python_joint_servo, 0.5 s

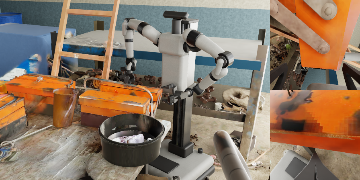R joints -33 103 -107 -110 49 -52 -13, 166 -279 156, 66 55 -50, 52 -83 -23, 0. L joints -36 67 -116 -117 99 -17 -43, 105 -2 152, 26 -96 -10, 3 -9 100, 88. Camera 1678 1152 887, -70 -63 -34, -67 75 0
right.servo_j([-0.584, 1.795, -1.869, -1.922, 0.859, -0.906, -0.221])
right.gripper.move(0.000)
left.servo_j([-0.621, 1.177, -2.032, -2.045, 1.733, -0.289, -0.750])
left.gripper.move(0.088)

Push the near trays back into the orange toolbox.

right.servo_j([-0.593, 1.787, -1.851, -1.939, 0.874, -0.877, -0.215])
left.servo_j([-0.562, 1.172, -1.952, -2.076, 1.719, -0.280, -0.692])
left.gripper.move(0.040)
